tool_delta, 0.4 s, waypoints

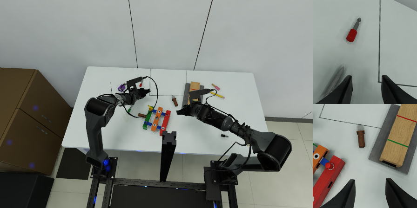R 163 824 445, -12 82 56, 98 0 20, 37. L -103 956 631, 25 71 65, 92 -38 6, 35. Camera 1016, -1 87 49, 100 1 0

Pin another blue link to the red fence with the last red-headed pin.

R500500500500500500501 L529486516501515531501
